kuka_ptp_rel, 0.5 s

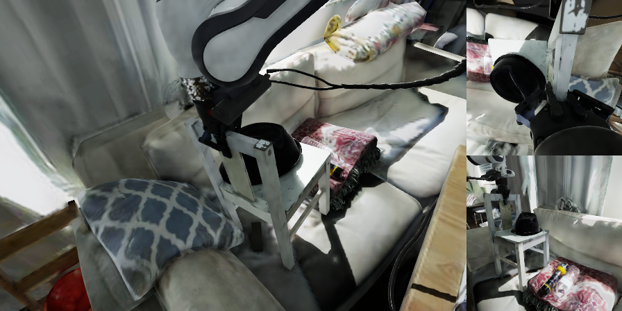R joints 12 40 15 -90 -14 118 30, 595 257 432, -17 -12 -98, -2 99 -11, 18. Camera 272 573 842, 51 -51 -69, -75 -66 -6

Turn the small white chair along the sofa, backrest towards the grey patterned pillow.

PTP_REL {A1 -0.49, A2 -0.27, A3 0.71, A4 -0.21, A5 -0.34, A6 -0.16, A7 0.40}
GRIP(60.0)
